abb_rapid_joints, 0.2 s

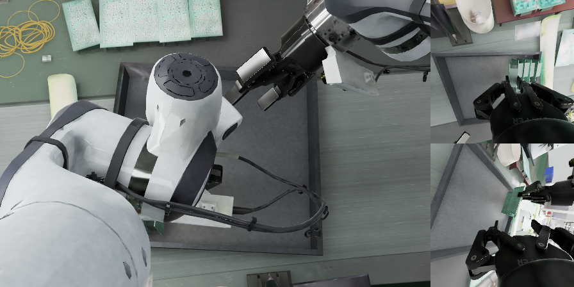R joints -35 41 50 -102 19 120 -24, 583 -69 177, -26 70 -67, -23 63 74, 88. L joints -60 15 31 -128 -4 139 -19, 474 58 119, 1 10 -99, 18 98 10, 24. Camera 148 37 959, 43 -6 -90, -13 -99 0
T_ROB_R: MoveAbsJ [-35.2,41.3,49.9,-102.5,18.9,120.2,-24.3], vmax, fine, tool0;
T_ROB_R: g_MoveTo 87.8;
T_ROB_L: MoveAbsJ [-59.7,15.2,30.5,-128.4,-3.8,139.5,-19.0], vmax, fine, tool0;
T_ROB_L: g_MoveTo 24.2;

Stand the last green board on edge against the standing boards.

T_ROB_R: g_MoveTo 87.4;
T_ROB_L: MoveAbsJ [-58.8,18.4,29.6,-128.7,-6.0,142.8,-17.4], vmax, fine, tool0;
T_ROB_L: g_MoveTo 0.0;
